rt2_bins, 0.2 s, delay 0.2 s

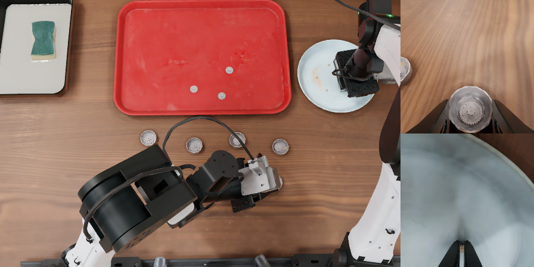R 401 -305 19, 0 1 -100, -99 -16 0, 5. L 185 -122 13, 15 -87 -47, -98 -17 1, 35. Camera 17 29 913, 30 0 -95, -2 -100 0

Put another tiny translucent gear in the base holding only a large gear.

0 119 134 150 132 121 128 255 128 128 128 128 128 128 176
